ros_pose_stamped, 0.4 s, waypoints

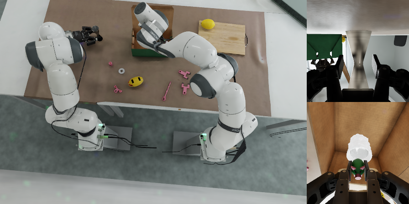R 568 -23 98, 10 -38 -92, 97 26 0, 26. L 608 417 51, 39 -88 -26, 91 41 0, 53. Camera -141 -8 1182, 26 1 -97, 8 -100 1
right_pose: {position: {x: 0.5677, y: -0.0227, z: 0.0975}, orientation: {x: 0.598, y: 0.776, z: -0.121, w: 0.158}}
right_gripper: {position: 0.0260}
left_pose: {position: {x: 0.6082, y: 0.4171, z: 0.0506}, orientation: {x: 0.431, y: 0.665, z: -0.333, w: 0.512}}
left_gripper: {position: 0.0531}

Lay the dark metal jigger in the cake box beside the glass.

right_pose: {position: {x: 0.5711, y: -0.0250, z: 0.0806}, orientation: {x: 0.602, y: 0.770, z: -0.117, w: 0.176}}
right_gripper: {position: 0.0004}
left_pose: {position: {x: 0.6082, y: 0.4171, z: 0.0505}, orientation: {x: 0.430, y: 0.665, z: -0.332, w: 0.512}}
left_gripper: {position: 0.0536}
